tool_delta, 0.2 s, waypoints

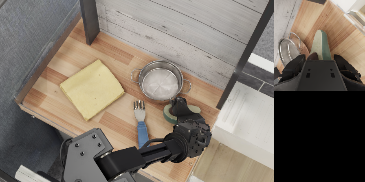R 87 816 292, -12 81 57, 15 59 -80, 51. Camera 843, 0 92 39, 100 0 0

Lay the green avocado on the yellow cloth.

R501498502501500499459
